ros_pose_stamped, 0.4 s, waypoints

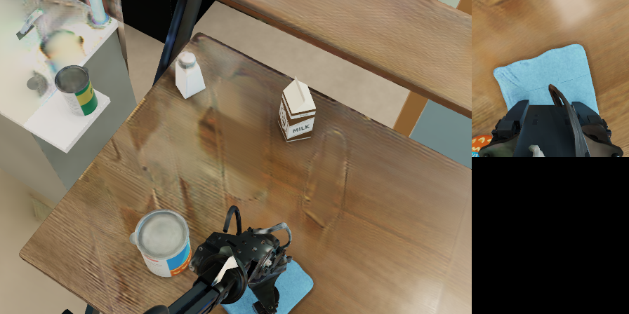R 261 -20 21, 7 0 -100, -52 -86 -3, 49. Camera 81 -108 765, 39 24 -89, 53 -85 0
pose: {position: {x: 0.2609, y: -0.0196, z: 0.0211}, orientation: {x: -0.963, y: 0.268, z: -0.032, w: 0.007}}
gripper: {position: 0.0488}

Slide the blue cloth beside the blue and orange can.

pose: {position: {x: 0.2364, y: -0.0031, z: 0.0168}, orientation: {x: -0.963, y: 0.271, z: -0.009, w: -0.001}}
